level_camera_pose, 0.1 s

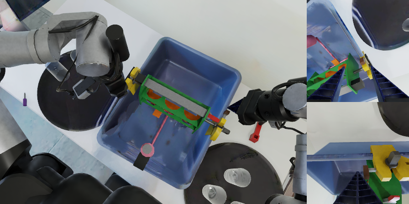R 271 749 190, -30 94 17, -49 0 -87, 0. L -117 684 247, -1 100 0, -51 0 86, 58. Camera 935, 0 96 27, 100 0 0
R568687298470594517451500413000 L471671312499600500449500586058

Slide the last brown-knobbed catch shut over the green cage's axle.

R567688297470594517451500413001 L471671312499600500449500586060
